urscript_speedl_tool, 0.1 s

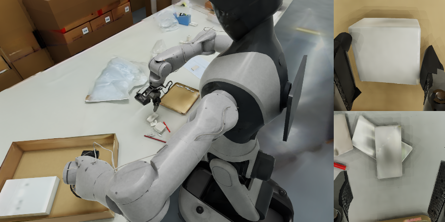R -95 769 723, -24 94 -25, -73 -1 68, 70. L -326 834 322, -18 95 24, 98 16 10, 54. Camera 874, 0 74 67, 100 0 0

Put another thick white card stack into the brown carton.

speedl(in_tool([0.026, -0.006, 0.011, 0.03, -0.06, -0.06]), a=5) # right
rq_move(108) # right
speedl(in_tool([-0.008, -0.001, 0.021, 0.00, 0.00, 0.00]), a=5) # left
rq_move(228) # left
